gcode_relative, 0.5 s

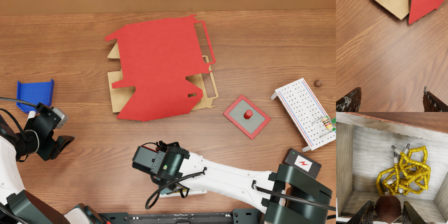R 115 9 68, -3 -4 -100, 24 -97 3, 24. L 251 325 136, 42 -43 -80, -69 -73 3, 60. Camera 29 36 910, 33 -1 -94, -3 -100 0

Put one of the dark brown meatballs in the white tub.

T1 G91 G1 X-0.2 Y-1.7 Z-28.0 A0.1 B0.2 C0.2 S19.7
T2 G91 G1 X0.6 Y0.1 Z0.6 A0.4 B-0.3 C0.1 S60.7
